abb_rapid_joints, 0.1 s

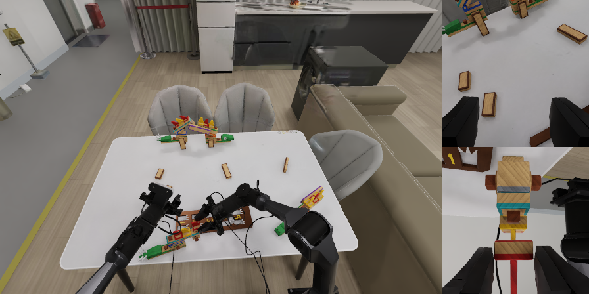R joints 34 112 -74 69 59 67, 252 88 145, -23 81 -54, -96 -27 0, 30. L joints -18 66 -41 25 13 -12, 337 202 226, 82 -17 -54, -35 -90 -25, 56. Camera -68 23 907, 69 -3 -72, -5 -100 0
T_ROB_R: MoveAbsJ [33.9,111.7,-73.6,68.9,58.9,67.3], vmax, fine, tool0;
T_ROB_R: g_MoveTo 30.3;
T_ROB_L: MoveAbsJ [-17.6,66.2,-40.9,25.4,13.2,-11.8], vmax, fine, tool0;
T_ROB_L: g_MoveTo 56.2;

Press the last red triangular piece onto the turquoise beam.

T_ROB_R: MoveAbsJ [34.4,113.1,-72.9,71.7,58.2,65.0], vmax, fine, tool0;
T_ROB_R: g_MoveTo 0.0;
T_ROB_L: MoveAbsJ [-14.3,65.3,-43.6,12.3,20.5,-5.6], vmax, fine, tool0;
T_ROB_L: g_MoveTo 56.5;
